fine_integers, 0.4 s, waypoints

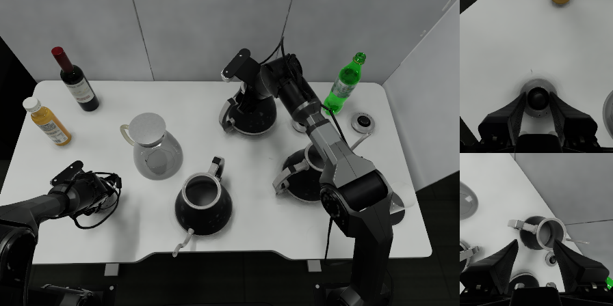R 491 -79 215, 46 17 -87, 75 -60 28, 65. L 264 333 35, 23 29 -93, 77 -64 -1, 42. Camera -3 2 850, 45 -4 -89, 0 -100 4
49136,-7928,21468,26449,13646,7796,6483,26358,33322,3456,-26536,-12360,-5106,4237

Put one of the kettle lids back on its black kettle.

51326,-19458,15200,26860,12822,5984,5049,26307,33370,3258,-26602,-12563,-5122,4376
